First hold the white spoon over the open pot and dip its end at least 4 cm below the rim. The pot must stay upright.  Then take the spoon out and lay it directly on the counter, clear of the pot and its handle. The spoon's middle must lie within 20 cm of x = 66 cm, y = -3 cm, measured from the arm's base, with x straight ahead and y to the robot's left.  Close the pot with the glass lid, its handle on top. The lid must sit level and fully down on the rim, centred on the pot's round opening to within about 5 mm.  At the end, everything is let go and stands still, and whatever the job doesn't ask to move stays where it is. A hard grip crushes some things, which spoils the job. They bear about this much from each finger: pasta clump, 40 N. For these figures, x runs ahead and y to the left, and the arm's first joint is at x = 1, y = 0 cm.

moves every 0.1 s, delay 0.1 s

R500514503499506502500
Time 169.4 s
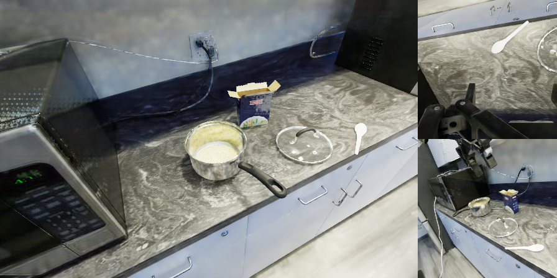C542 R611544353514595528404520482088e640470222

R499529507497511504500
R499551512496520506500
R498567518495527509500
R498577522494531510500
R497580523493533511500
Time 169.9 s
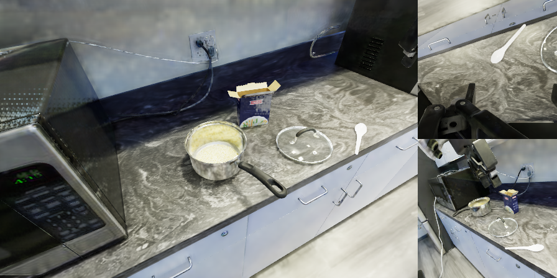C542 R611561356514597520401513503088e637470231

R497580524493533511500
R496578525494534511500
R496576527494534511500
R496575528494534511500
R497552523496524508500
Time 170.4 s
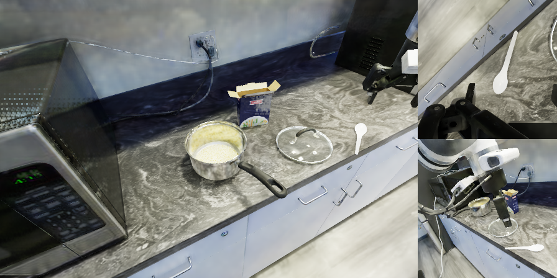C542 R610592361506600507409503542088e633473251

R498529518498515504500
R498508513499508502500
R497496509500505502500
R498493507501504501500
R499495504500503501500
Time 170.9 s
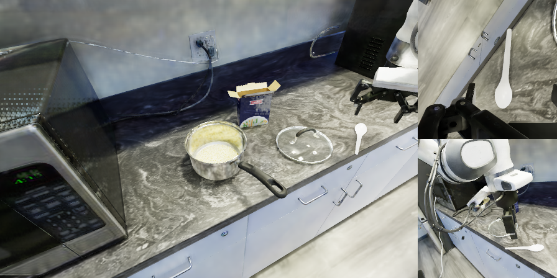C542 R610600366503600504415501552088e632476261

R500497502
hold
hold
hold
hold
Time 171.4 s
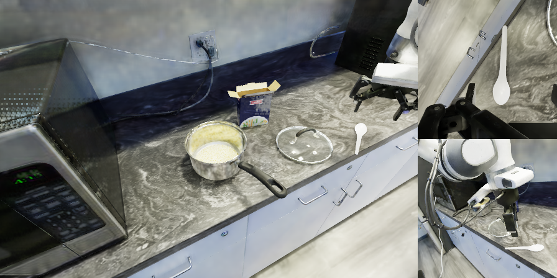C542 R610599366503600504416500554088e632476261

hold
hold
hold
R499509500500500500460
R499517500500500500460
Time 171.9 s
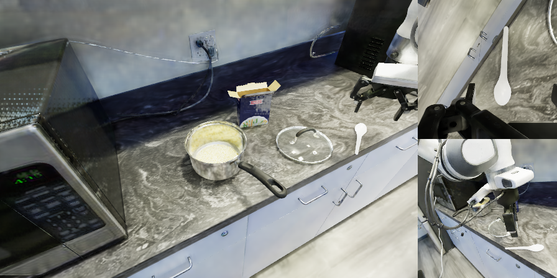C542 R610599366503600504416501554085e631477262

R499529500500500500460
R498538501501500500464
R498543502502500500474
R499545502502499500484
R500541501503499500494
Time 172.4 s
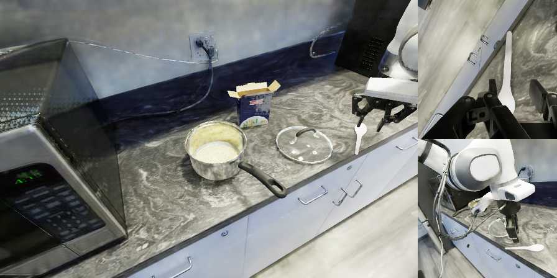C542 R609611365503600502416502554038e630480267

R500535501503499500500
R500528501503499500500
R500523501503499500500
R500514501503499499500
R500508501503499499500
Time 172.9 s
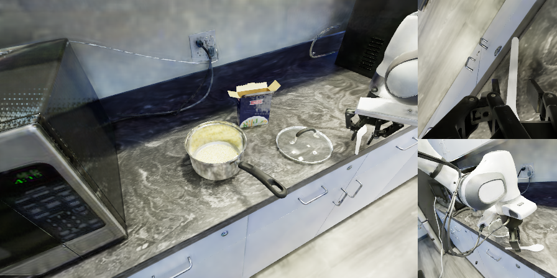C542 R609622365502600501416501554038e629483273

R500503501503499499500
R500501501503499499500
R500500501503499499500
R500500501503499499500
R501501500503499499500
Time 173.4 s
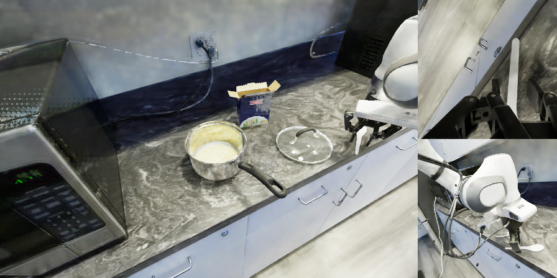C542 R609622366502600502416501554038e629484274

R501501499
R501500498
R501499498
R501498499
R501498499
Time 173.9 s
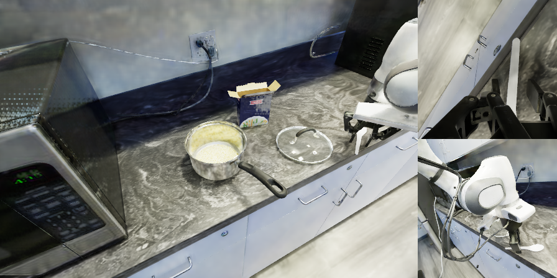C542 R609623366503600504415500553038e629484274

R501498499
R501499499500500500462
R500499499500500500462
R500500499500500500465
R500502498500500500475
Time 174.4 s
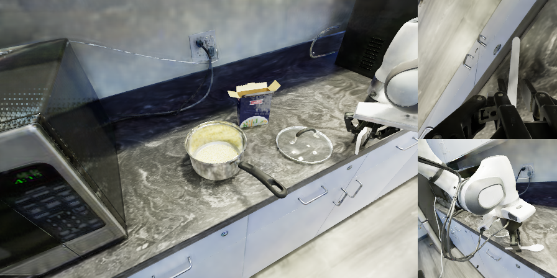C542 R609623366503600505415500553012e629483273

R500491499499500500486
R500480499499500500490
R494461498499501500490
R488445495499502500490
R466442491498506501490
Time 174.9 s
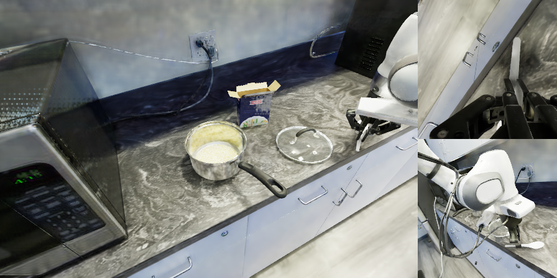C542 R608613366503600506416500555010e628481269

R447446487498510501490
R428458484497513502490
R418469483497515502490
R415477485496516502490
R416481487496516501490
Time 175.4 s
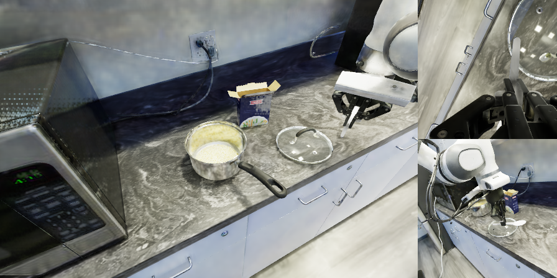C542 R585599361502600506425498566010e626477261

R416482491496517501490
R415484494496517501490
R414487497496517501490
R413489498496517501490
R412491500496517501490
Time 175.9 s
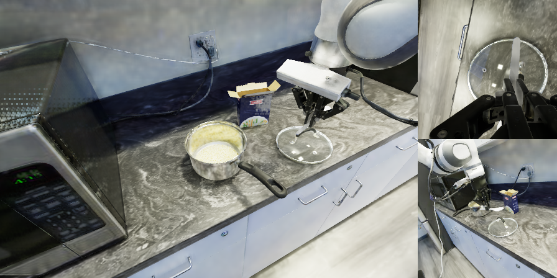C542 R554590355501600505441497581010e617480262

R410492501496517501490
R409492502496516500490
R408493502496516500490
R408493502496516500490
R407494503496517501490
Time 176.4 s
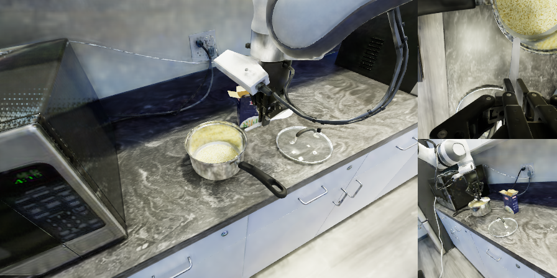C542 R519584352500600504461496592010e603490268

R407494503496517501490
R406494503496517501490
R432499506496512500490
R457505509497507500490
R479508511497503500490
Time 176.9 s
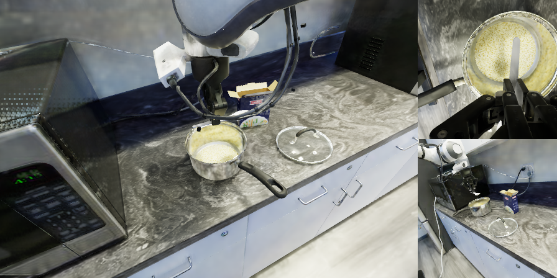C542 R494580350500600503476497597010e590502273

R492507510497502500490
R496505507497501500490
R497504503497500500490
R495502503
R494499503
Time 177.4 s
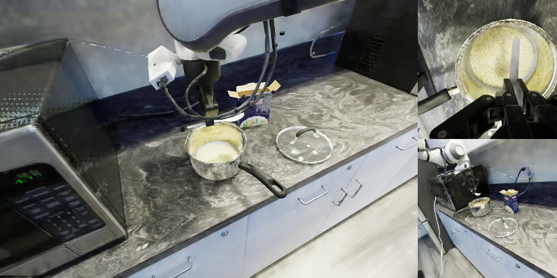C542 R494583352502600501477499597010e586509275

R495496502
R496495500
R498496498
R499498497
R500500497
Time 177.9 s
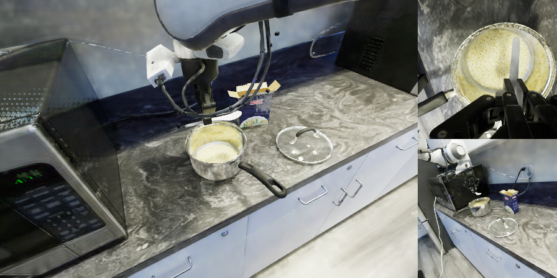C542 R492582353500600501478499598010e585511276

R501500498
R501501498
R502501498
R502501498
R502501498
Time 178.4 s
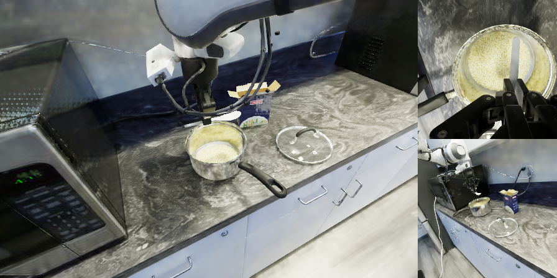C542 R492582353500600500477500597010e585511276

R502500499
hold
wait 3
R499501499499500505490
R498504500498500509490
R497508500496500516490
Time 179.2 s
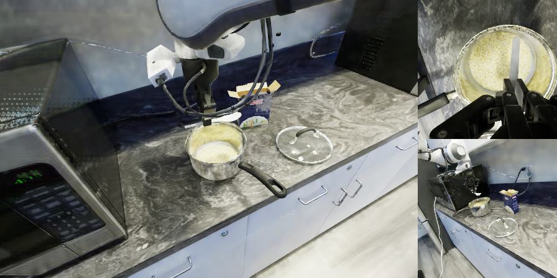C542 R491582353496600499477500597010e587509277

R498511500495500521490
R499514499494501523490
R501515497494501524490
R501518496495500524490
R500520495495500524490
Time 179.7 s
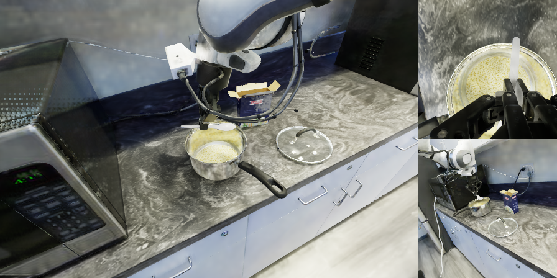C542 R489588354466594491477501597010e596502279

R500523495496500522490
R499526497496501521490
R499528498497501518490
R498529500497501516490
R496521502499501510490
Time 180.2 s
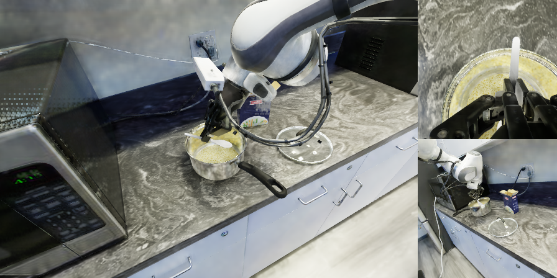C542 R489597351443581485477501597010e604501283

R494513505500501506490
R493505506500501503490
R492500506
R493499506
R494500507
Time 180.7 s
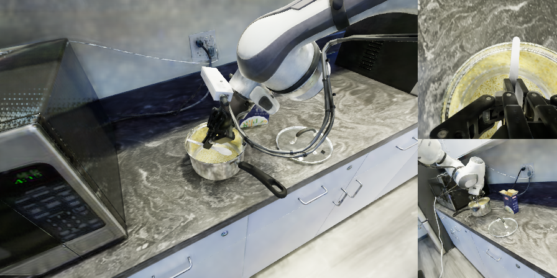C542 R489600351440579485477501597010e606502285

R494501507
R495501506
R495501505
R496501504
R498501502
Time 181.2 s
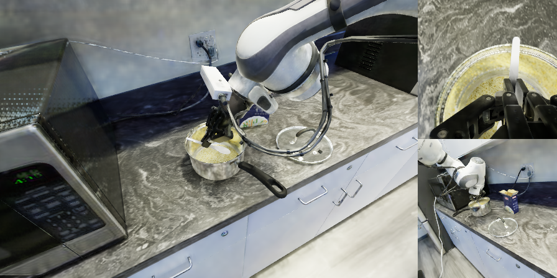C542 R488600352439578486478501597010e606503286

hold
hold
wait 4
R501491499502500495490
R502483499503500489490
R503470499505500481490
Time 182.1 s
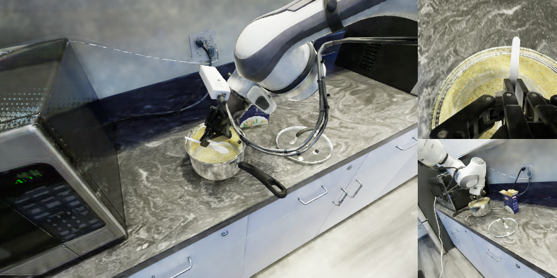C542 R487600353440579486477500597010e604503285

R505460498506501474490
R506450499506502476490
R507445500505503479490
R518449503504499485490
R528455506504495489490
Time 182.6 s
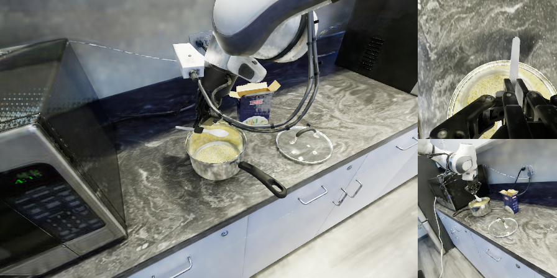C542 R485582351459591490474499596010e600499278

R554477510506483492490
R576497510509471492490
R594512509511463492490
R603518504511459492490
R604518498511456493490
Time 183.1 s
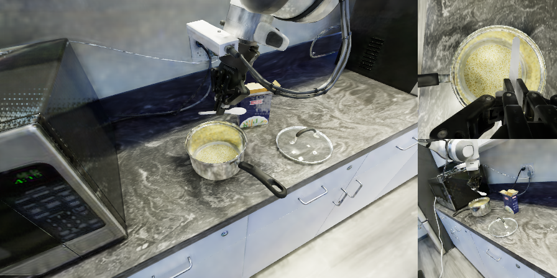C542 R507579357468594488443491582010e607493276

R603516494512455493490
R602515492512455493490
R602514491512455492490
R600515494513454492490
R598516498513454493490
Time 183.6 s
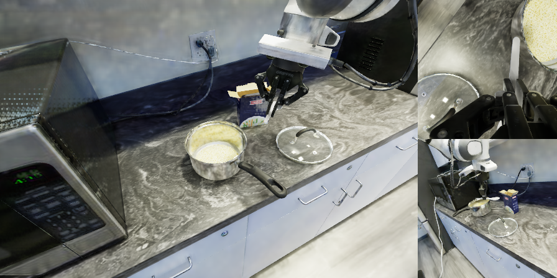C542 R541586360480597486408486535010e618486274

R591519511513453494490
R585522524514453494490
R570526542514455494490
R557529555513458494490
R539532568511462495490
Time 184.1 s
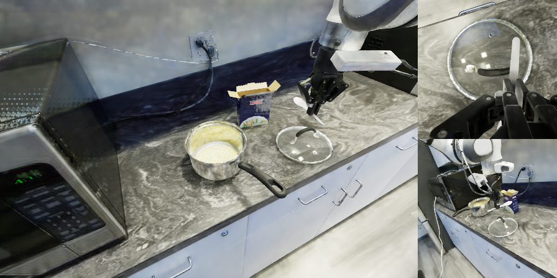C542 R570593370491599494403489477010e625486275

R525534579510465495490
R516536587509468496490
R512537591508469496490
R509543575506477496490
R508548557505483497490
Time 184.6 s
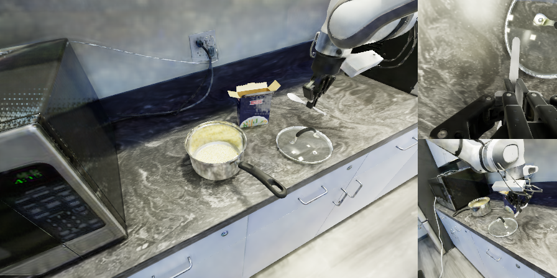C542 R577605396494600502420496439010e626498289

R506545535503490497490
R504538522502495497490
R504527514502497497490
R504520511503498497490
R504511509503499497490
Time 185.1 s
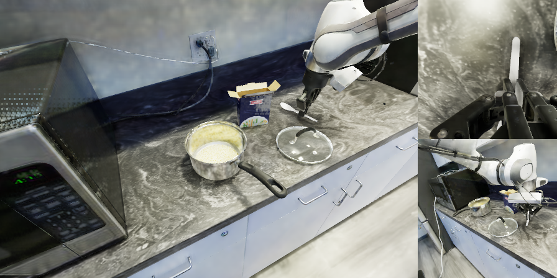C542 R577620403494600501425496434010e625511298

R505505508503499496490
R505501508503499496490
R505500508503499496490
R505500507503499496490
R506501506502499496490
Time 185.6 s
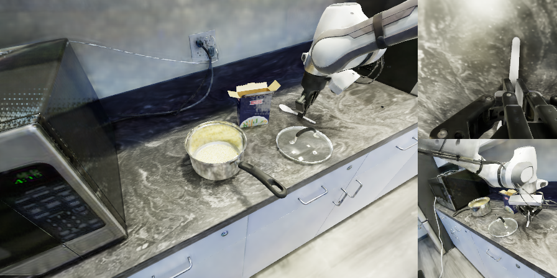C542 R578621404494600502426497433010e625512299

R504501505502500497490
R503501504
R501501502
hold
hold
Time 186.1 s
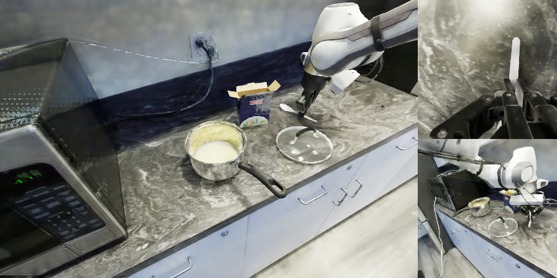C542 R579622405497600504426500432010e624513299

hold
hold
hold
R500498500500500500540
R500497500500500500540
